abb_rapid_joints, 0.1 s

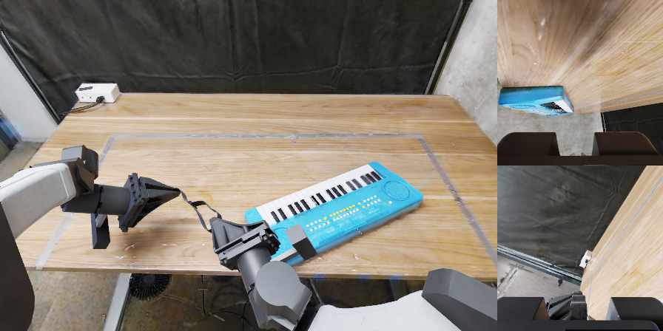R joints 55 103 35 71 34 65, 320 94 154, 93 36 4, 18 -35 -92, 16. L joints 15 108 75 -44 51 -105, 411 196 139, 34 -71 -61, 91 41 3, 5. Camera 29 25 621, 69 2 -72, 1 -100 -1
T_ROB_R: MoveAbsJ [54.6,103.5,35.2,70.9,33.6,65.3], vmax, fine, tool0;
T_ROB_R: g_MoveTo 16.2;
T_ROB_L: MoveAbsJ [14.8,107.6,75.1,-44.3,51.2,-104.8], vmax, fine, tool0;
T_ROB_L: g_MoveTo 5.5;

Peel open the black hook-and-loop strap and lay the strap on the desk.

T_ROB_R: MoveAbsJ [54.3,104.3,37.5,71.1,38.1,66.3], vmax, fine, tool0;
T_ROB_R: g_MoveTo 0.0;
T_ROB_L: MoveAbsJ [14.4,105.6,74.6,-45.6,50.9,-107.1], vmax, fine, tool0;
T_ROB_L: g_MoveTo 0.0;
